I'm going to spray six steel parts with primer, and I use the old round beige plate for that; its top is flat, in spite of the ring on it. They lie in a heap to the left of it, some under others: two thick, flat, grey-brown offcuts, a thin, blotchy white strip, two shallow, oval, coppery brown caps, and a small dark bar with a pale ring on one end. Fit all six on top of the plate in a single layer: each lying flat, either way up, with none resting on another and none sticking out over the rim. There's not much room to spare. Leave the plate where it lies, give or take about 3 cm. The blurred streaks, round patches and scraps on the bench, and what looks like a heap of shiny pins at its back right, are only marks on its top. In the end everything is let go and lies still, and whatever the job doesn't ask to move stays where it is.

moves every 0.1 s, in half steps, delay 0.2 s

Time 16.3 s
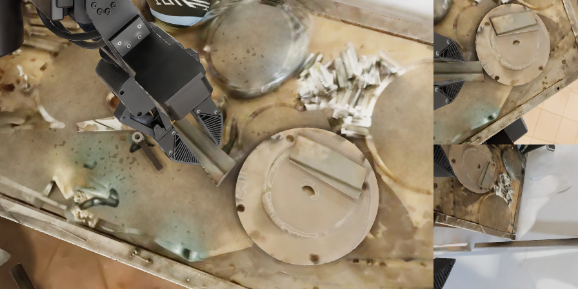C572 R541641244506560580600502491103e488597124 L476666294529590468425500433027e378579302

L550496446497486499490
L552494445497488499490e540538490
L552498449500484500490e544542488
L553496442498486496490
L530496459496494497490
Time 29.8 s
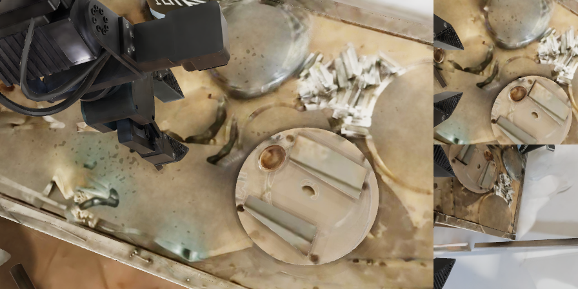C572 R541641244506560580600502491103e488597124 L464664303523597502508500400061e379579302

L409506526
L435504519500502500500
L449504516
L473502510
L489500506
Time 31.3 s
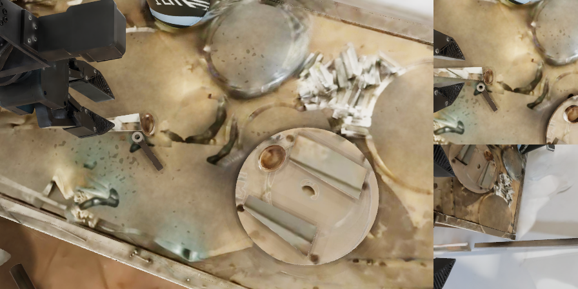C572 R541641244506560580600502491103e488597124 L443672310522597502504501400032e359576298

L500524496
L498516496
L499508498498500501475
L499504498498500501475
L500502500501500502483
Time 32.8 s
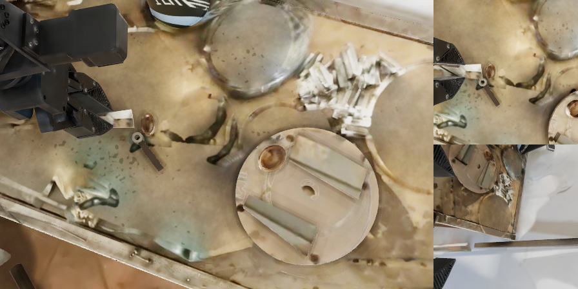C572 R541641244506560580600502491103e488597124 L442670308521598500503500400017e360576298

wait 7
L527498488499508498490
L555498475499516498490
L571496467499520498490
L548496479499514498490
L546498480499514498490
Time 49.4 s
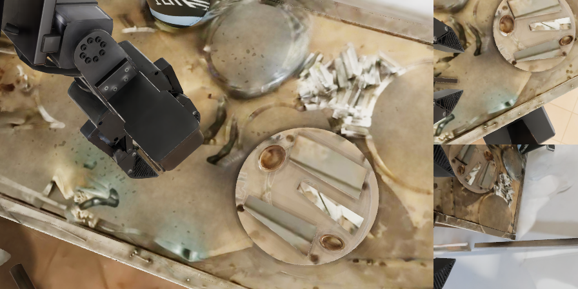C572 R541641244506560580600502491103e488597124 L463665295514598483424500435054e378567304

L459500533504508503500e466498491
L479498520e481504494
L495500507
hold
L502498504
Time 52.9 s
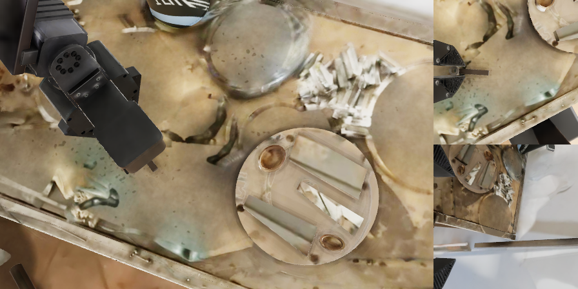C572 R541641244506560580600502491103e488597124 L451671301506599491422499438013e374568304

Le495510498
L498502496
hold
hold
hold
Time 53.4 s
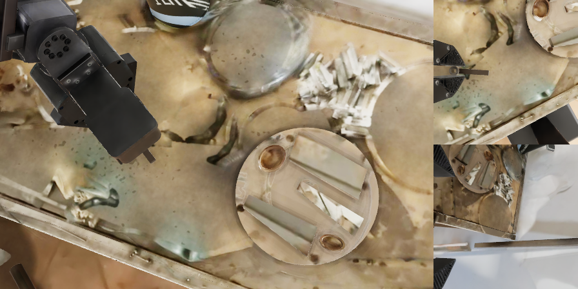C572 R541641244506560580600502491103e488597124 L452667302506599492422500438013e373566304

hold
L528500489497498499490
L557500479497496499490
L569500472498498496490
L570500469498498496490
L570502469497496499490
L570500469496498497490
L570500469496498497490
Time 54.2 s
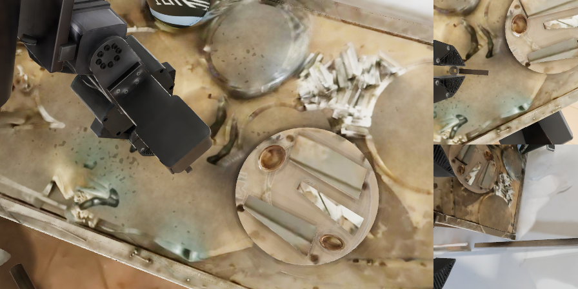C572 R541641244506560580600502491103e488597124 L463666298508599491424500435013e382569305

L570502469498496496490
L568500470e558528489
L567500469496498497490
L569502468495496498490
L564502468
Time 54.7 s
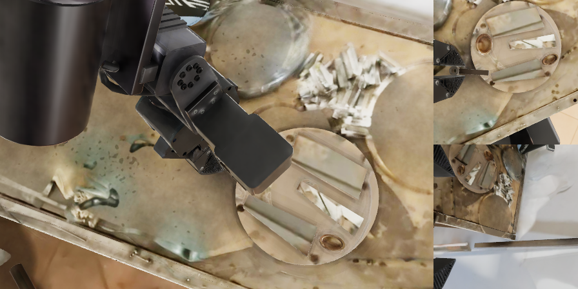C572 R541641244506560580600502491103e488597124 L481666292510599490427501432013e398574304

L541500478499498498490
L530510484
L527520488
L528520485497500499490
L524518485
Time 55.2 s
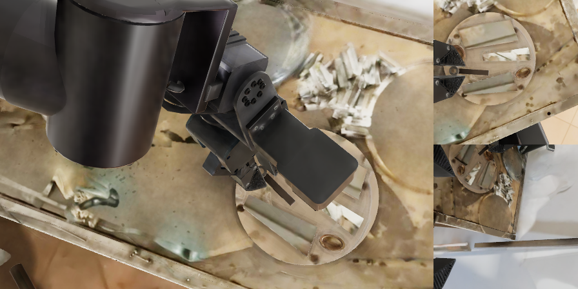C572 R541641244506560580600502491103e488597124 L493667287512599489429500430013e409578301

L518514491
L511512492e507520492
L505514497e501522493
L501518493
L502516495
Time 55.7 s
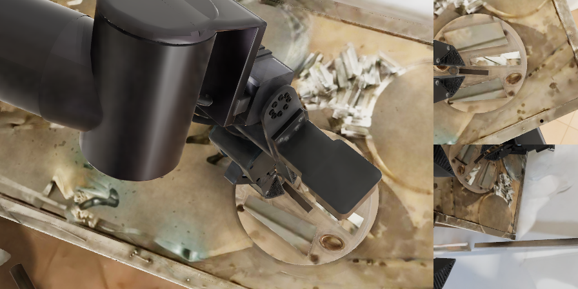C572 R541641244506560580600502491103e488597124 L497671286512599488429500430013e413582299

L503512496
L501512497
L501508497500500500514
L501504497500500500509
L501502497500500500507
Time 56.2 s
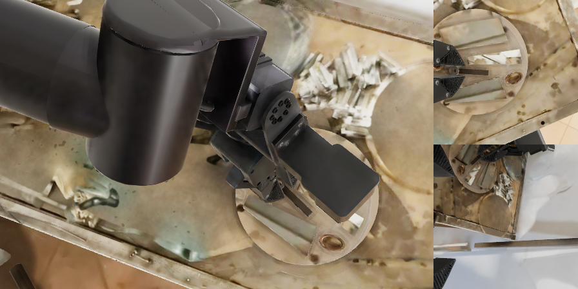C572 R541641244506560580600502491103e488597124 L497674285512598487429500430013e413584298

hold
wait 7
L500488500
L500476500
L503458501
L503450505
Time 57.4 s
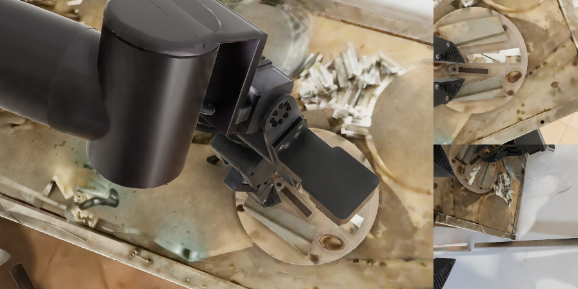C572 R541641244506560580600502491103e488597124 L497673284512598487429499429021e412584298

L490436512500500496500
L475424518
L469428526497498495540
L469436526497498495540
L471454522498498496540
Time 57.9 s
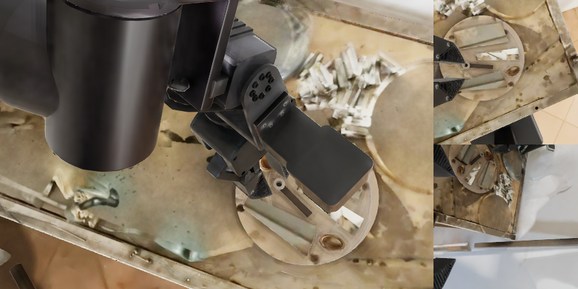C572 R541641244506560580600502491103e488597124 L494660285513598486429499430026e408578301

L477462517500500496530e464492508
L488480511499500498519e477500503
L496494505499500498509
hold
hold
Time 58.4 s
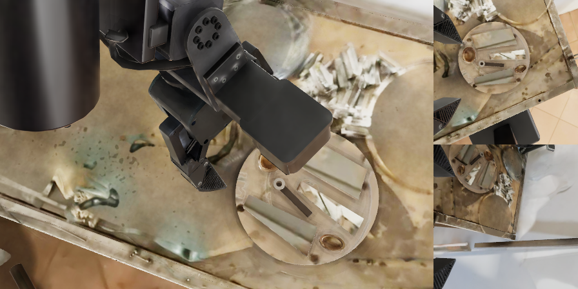C572 R541641244506560580600502491103e488597124 L488651288515597484429500430078e400574304

L502498504
L502496504
hold
hold
hold
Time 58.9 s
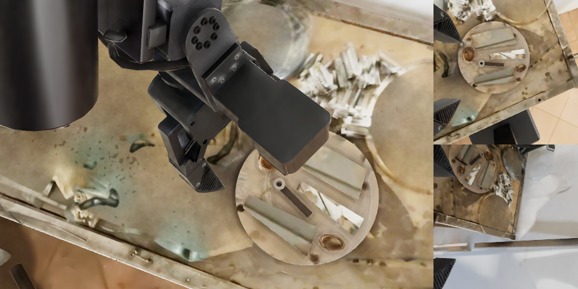C572 R541641244506560580600502491103e488597124 L488651288516597484429500430079e399574304

hold
hold
hold
hold
hold
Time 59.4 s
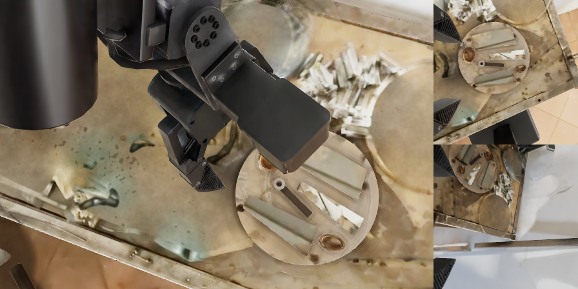C572 R541641244506560580600502491103e488597124 L488651288516597484429500430079e399574304

hold
hold
hold
hold
hold
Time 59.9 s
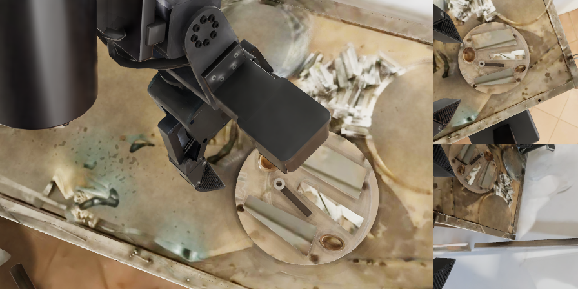C572 R541641244506560580600502491103e488597124 L488651288516597484429500430079e399574304

done
